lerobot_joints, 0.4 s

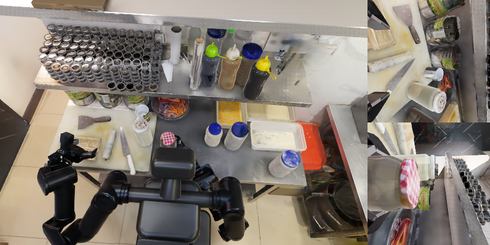R joints 20 -14 30 -126 -1 10 16, 350 68 122, 64 77 1, 77 -64 0, 87. L joints 36 28 74 -152 26 76 -67, 254 439 225, 74 -30 -60, -36 -93 2, 107. Camera -165 -45 1275, 49 2 -87, 7 -100 2
{"right_j1.pos": 19.6, "right_j2.pos": -14.1, "right_j3.pos": 30.3, "right_j4.pos": -125.5, "right_j5.pos": -1.1, "right_j6.pos": 10.0, "right_j7.pos": 16.1, "right_grip.pos": 82, "left_j1.pos": 35.9, "left_j2.pos": 28.2, "left_j3.pos": 74.3, "left_j4.pos": -152.4, "left_j5.pos": 26.5, "left_j6.pos": 76.1, "left_j7.pos": -66.7, "left_grip.pos": 100}

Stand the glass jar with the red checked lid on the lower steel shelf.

{"right_j1.pos": 17.6, "right_j2.pos": -18.9, "right_j3.pos": 24.8, "right_j4.pos": -138.7, "right_j5.pos": -8.9, "right_j6.pos": 22.6, "right_j7.pos": 16.9, "right_grip.pos": 65, "left_j1.pos": 35.9, "left_j2.pos": 28.2, "left_j3.pos": 74.3, "left_j4.pos": -152.4, "left_j5.pos": 26.5, "left_j6.pos": 76.1, "left_j7.pos": -66.7, "left_grip.pos": 100}
